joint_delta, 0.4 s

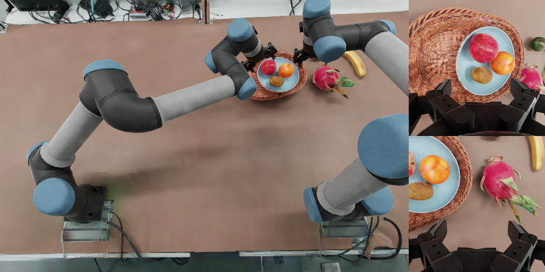R joints -173 -80 100 -107 -109 11, 518 -407 237, 0 -33 -94, -6 -94 33, 85. L joints -240 -36 51 -134 -95 -82, 563 -224 179, 17 -46 -87, 32 -81 49, 85. Camera -101 4 1053, 36 3 -93, 0 -100 -3

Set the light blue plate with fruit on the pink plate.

R500500500500500500501 L500494491512499499501
